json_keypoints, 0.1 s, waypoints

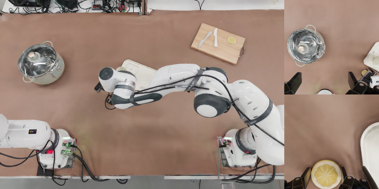R 269 185 8, -1 0 -100, 85 -53 0, 59. L 525 505 513, -5 4 -100, 9 -99 -4, 85. Camera -87 11 1048, 35 1 -94, 0 -100 -1
{"right": {"points": [269.6, 184.8, 128.1, 235.2, 205.5, 8.2, 302.7, 163.8, 7.9]}, "left": {"points": [530.4, 500.4, 632.7, 529.5, 452.9, 510.8, 519.8, 557.0, 515.2]}}

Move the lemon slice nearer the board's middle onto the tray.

{"right": {"points": [270.4, 184.4, 127.5, 226.0, 211.9, 7.5, 313.7, 155.2, 7.5]}, "left": {"points": [526.0, 520.3, 606.3, 524.6, 477.8, 484.5, 515.9, 571.8, 488.5]}}
